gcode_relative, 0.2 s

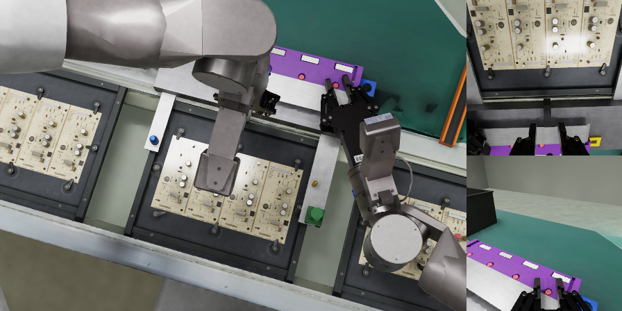R 458 -18 57, 86 48 -17, 49 -87 0, 19. L 378 105 87, 8 -1 -100, 0 100 -1, 28. Camera 141 45 854, 20 8 -98, 27 -96 -2

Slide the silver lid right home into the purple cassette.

T1 G91 G1 X0.7 Y-3.8 Z21.2 A-1.5 B1.2 C2.5 S19.9
T2 G91 G1 X-0.1 Y0.0 Z0.0 A0.0 B0.0 C0.0 S29.2
